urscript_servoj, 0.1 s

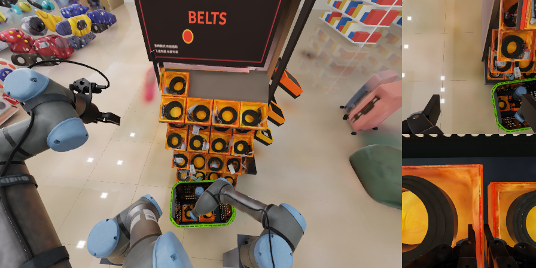R joints -41 -218 -41 -25 102 -141, 351 -21 120, -31 -4 -95, -13 99 0, 11. L joints -45 -53 -110 -86 71 41, 369 364 1306, 48 1 -88, -1 -100 -2, 88. Camera -48 -45 1777, 64 4 -77, 8 -100 1
servoj([-0.7147, -3.8080, -0.7165, -0.4327, 1.7817, -2.4599]) # right
rq_move(224) # right
servoj([-0.7887, -0.9239, -1.9115, -1.4929, 1.2391, 0.7130]) # left
rq_move(0) # left

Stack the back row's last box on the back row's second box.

servoj([-0.7148, -3.8171, -0.7047, -0.4359, 1.7817, -2.4604]) # right
rq_move(255) # right
